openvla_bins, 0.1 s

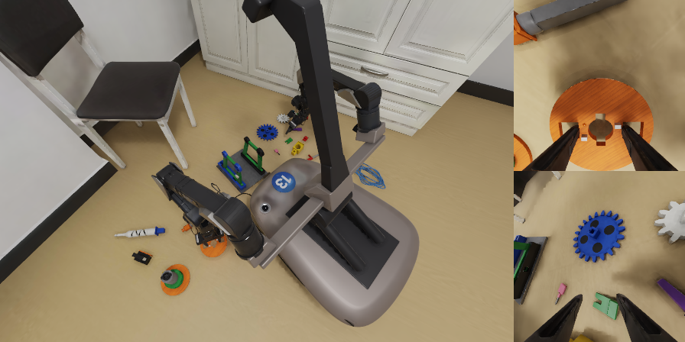R 196 -243 1332, -47 58 67, 53 -41 74, 44. L -200 329 993, 5 66 75, 94 -29 19, 52. Camera 1061, 0 -53 -85

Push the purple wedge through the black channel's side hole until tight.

135 124 130 135 124 119 116 128 128 128 128 128 128 27
